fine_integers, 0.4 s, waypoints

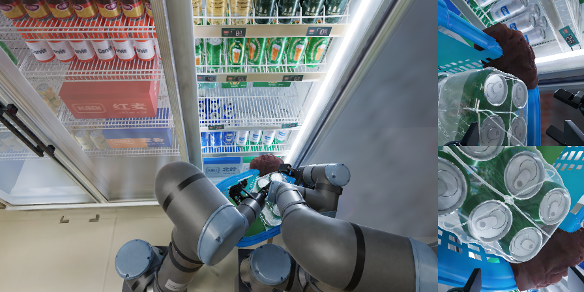R 368 -336 -21, 39 28 -88, 34 84 42, 88. L 297 -238 -5, 68 -47 -57, 32 -51 80, 87. Camera -135 -36 984, 54 0 -84, 3 -100 2
36794,-33599,-2092,6096,26882,5273,8760,29719,-23796,-528,21130,8001,6701,8721

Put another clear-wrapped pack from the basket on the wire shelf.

36687,-33457,-6078,6087,26873,5274,8760,29841,-23842,-3067,21121,8011,6719,8702
